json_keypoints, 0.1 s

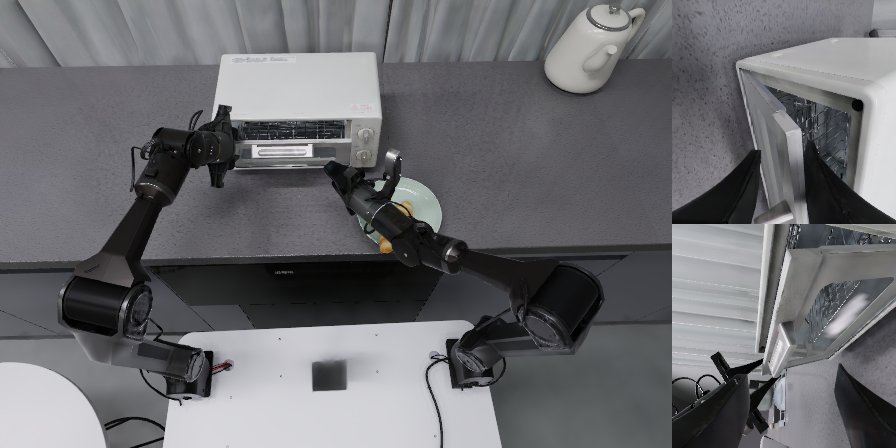R 315 -29 175, 78 62 -10, 4 -21 -98, 57. L 400 180 175, 62 -18 -76, 73 -20 65, 30. Camera -160 -7 848, 48 -2 -88, -5 -100 0
{"right": {"points": [221.6, -102.6, 186.8, 313.7, -20.6, 212.3, 316.9, -36.8, 137.4]}, "left": {"points": [325.7, 201.8, 266.2, 419.0, 174.9, 191.3, 382.0, 185.2, 158.5]}}

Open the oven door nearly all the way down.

{"right": {"points": [215.6, -129.7, 190.0, 308.5, -43.6, 195.0, 305.1, -74.1, 119.5]}, "left": {"points": [300.3, 203.7, 251.7, 392.6, 175.3, 176.6, 357.9, 185.6, 145.4]}}
